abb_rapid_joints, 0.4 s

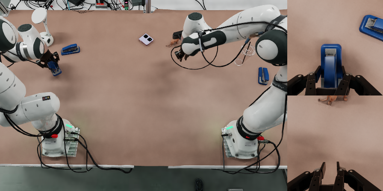R joints 19 17 14 -126 -7 142 20, 459 -224 91, -1 -1 -100, 32 -95 0, 32. L joints 18 8 -4 -149 5 159 -24, 420 643 58, -1 1 -100, 56 -83 -2, 54. Camera -286 19 1137, 42 1 -91, 1 -100 -1
T_ROB_R: MoveAbsJ [19.0,17.4,14.1,-125.7,-6.5,142.3,19.6], vmax, fine, tool0;
T_ROB_R: g_MoveTo 32.1;
T_ROB_L: MoveAbsJ [18.4,7.8,-4.2,-149.5,5.2,158.8,-24.0], vmax, fine, tool0;
T_ROB_L: g_MoveTo 54.0;

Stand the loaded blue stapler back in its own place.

T_ROB_R: g_MoveTo 32.3;
T_ROB_L: MoveAbsJ [23.5,12.3,-2.9,-142.4,1.4,156.5,-15.9], vmax, fine, tool0;
T_ROB_L: g_MoveTo 13.2;
